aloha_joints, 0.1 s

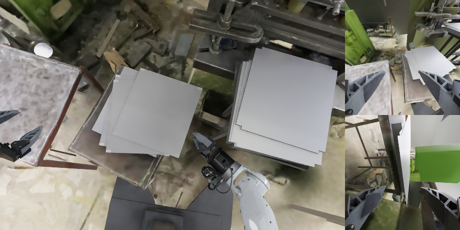R joints -83 -73 68 -52 -97 -38 -37, 439 -62 37, 57 80 -19, 15 13 98, 79. L joints 107 -70 -138 -113 9 38 -75, 357 412 255, 76 -28 -59, -36 -93 -1, 79. Camera 297 -1 837, 25 5 -97, 18 -98 0
[1.869, -1.228, -2.413, -1.978, 0.166, 0.656, -1.305, 1.00, -1.448, -1.269, 1.191, -0.909, -1.689, -0.659, -0.639, 1.00]

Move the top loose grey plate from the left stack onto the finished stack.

[1.869, -1.228, -2.413, -1.978, 0.166, 0.656, -1.305, 1.00, -1.378, -1.257, 1.137, -0.840, -1.747, -0.662, -0.703, 1.00]
